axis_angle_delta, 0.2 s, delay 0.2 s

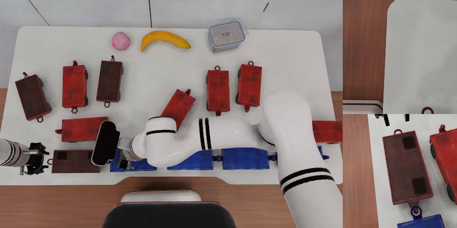R 220 116 103, -1 38 -92, 98 -17 -8, 34. L 210 349 93, -1 1 -100, 100 3 -1, 35. Camera 149 -8 858, 25 -3 -97, -2 -100 3

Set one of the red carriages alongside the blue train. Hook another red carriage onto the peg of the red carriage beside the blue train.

right position: 4.4 -11.8 1.2; rotation: -0.27 0.29 -0.92 30.8; gripper: 3.5
left position: 3.0 -10.6 1.9; rotation: -0.03 -0.02 1.00 15.1; gripper: 3.6
